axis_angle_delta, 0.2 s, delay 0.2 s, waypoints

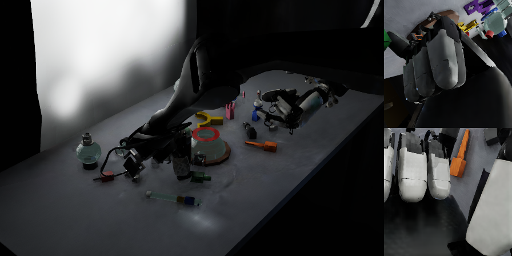R 376 -93 102, 82 18 -54, 36 -90 25, 42, tips 43 107 69, 46 39 75, 27 74 5, 40 74 -9, 51 73 -27. L 395 207 27, -57 -43 -70, 61 -79 -1, 20, tips 36 -96 68, 35 -49 70, 12 -75 5, 24 -76 -10, 38 -77 -26. Camera -248 942 737, 56 -66 -51, -76 -65 0

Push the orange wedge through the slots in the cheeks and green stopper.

right position: -1.0 0.5 -0.6; rotation: 0.94 0.35 0.05 8.0; gripper: 3.8; thumb: 0.0 0.1 0.0; index: 0.0 -0.1 0.0
left position: 0.2 0.2 0.0; rotation: -0.75 -0.14 0.64 0.1; gripper: 0.0; thumb: 0.0 0.0 0.0; index: 0.0 0.1 0.0
